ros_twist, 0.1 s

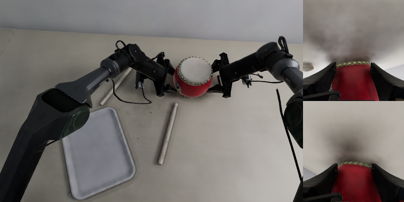R 503 -209 30, 14 55 -82, -98 -3 -18, 68. L 494 -67 24, 13 -68 -72, 99 5 13, 70. Camera 82 -23 619, 47 4 -88, 9 -100 0

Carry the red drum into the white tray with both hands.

right_twist: {linear: {x: 0.001, y: 0.006, z: 0.001}, angular: {x: 0.00, y: 0.00, z: 0.00}}
right_gripper: {position: 0.068}
left_twist: {linear: {x: 0.000, y: 0.000, z: 0.000}, angular: {x: 0.00, y: 0.00, z: 0.00}}
left_gripper: {position: 0.069}
